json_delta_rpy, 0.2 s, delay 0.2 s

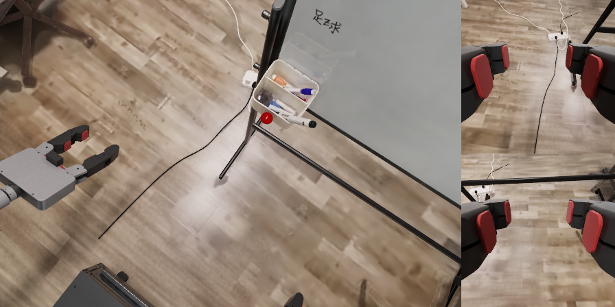R 690 -435 705, 72 -4 -69, -5 -100 1, 106. L 703 418 650, 74 1 -67, 3 -100 2, 106. Base. Camera 783 -68 1651, 15 11 -98, 60 -80 0

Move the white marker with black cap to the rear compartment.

{"base": {"forward": 8.3, "left": 0.8, "turn_left": 0.0}}
